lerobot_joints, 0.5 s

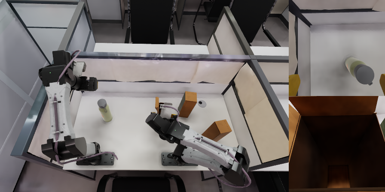R joints 57 46 34 -46 45 49, 201 -135 160, 79 -8 -60, -10 -100 0, 83. L joints 12 77 98 -83 8 10, 278 267 317, 48 -3 -88, -1 -100 3, 94. Camera -172 -13 931, 54 -2 -84, 0 -100 3
{"right_j1.pos": 56.8, "right_j2.pos": 45.9, "right_j3.pos": 33.7, "right_j4.pos": -46.4, "right_j5.pos": 45.3, "right_j6.pos": 49.1, "right_grip.pos": 89, "left_j1.pos": 11.9, "left_j2.pos": 77.2, "left_j3.pos": 98.0, "left_j4.pos": -83.4, "left_j5.pos": 7.5, "left_j6.pos": 10.3, "left_grip.pos": 100}

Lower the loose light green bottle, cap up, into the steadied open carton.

{"right_j1.pos": 55.9, "right_j2.pos": 46.1, "right_j3.pos": 33.8, "right_j4.pos": -46.5, "right_j5.pos": 43.5, "right_j6.pos": 48.1, "right_grip.pos": 71, "left_j1.pos": 11.9, "left_j2.pos": 77.2, "left_j3.pos": 98.0, "left_j4.pos": -83.4, "left_j5.pos": 7.5, "left_j6.pos": 10.3, "left_grip.pos": 100}
